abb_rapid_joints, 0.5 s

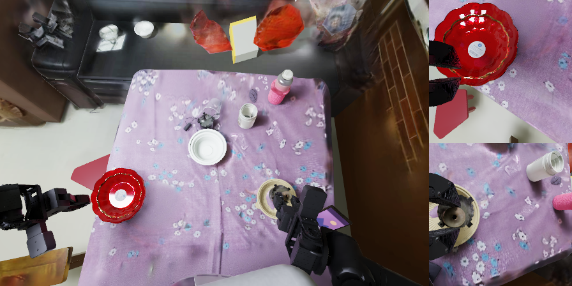R joints -3 -67 49 -146 -89 7 -79, 302 -208 139, 57 -9 -82, -16 -99 0, 31. L joints 96 72 71 -110 -42 -46 -37, 223 461 116, 8 -15 -99, -49 85 -17, 12. Camera 208 22 887, 33 3 -94, 9 -100 0
T_ROB_R: MoveAbsJ [-2.9,-66.6,48.6,-146.4,-88.8,7.3,-78.6], vmax, fine, tool0;
T_ROB_R: g_MoveTo 30.9;
T_ROB_L: MoveAbsJ [95.6,71.8,71.0,-109.7,-42.5,-46.2,-36.7], vmax, fine, tool0;
T_ROB_L: g_MoveTo 12.0;

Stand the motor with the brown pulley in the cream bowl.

T_ROB_R: MoveAbsJ [-1.6,-68.1,48.5,-147.5,-88.3,5.8,-78.7], vmax, fine, tool0;
T_ROB_R: g_MoveTo 0.0;
T_ROB_L: g_MoveTo 12.1;
